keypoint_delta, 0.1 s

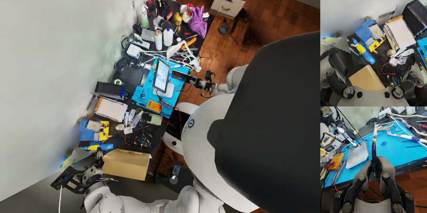R 232 817 290, -92 8 39, 38 44 81, 7. L -335 545 -184, -60 58 54, 67 1 74, 120. Camera 895, 0 99 11, 100 0 0

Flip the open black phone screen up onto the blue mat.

R501506500504500511499500496
